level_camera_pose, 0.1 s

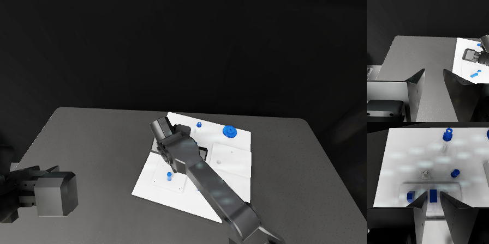R 26 545 306, 16 82 55, 96 0 -27, 21. L -243 311 118, -3 65 76, 100 1 3, 32. Camera 581, 5 78 62, 100 -6 0
R507636326516582555596500473021 L439578279497565576600501503032

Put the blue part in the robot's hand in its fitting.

R508632327515581556596500473022 L439578279497566576600501503032
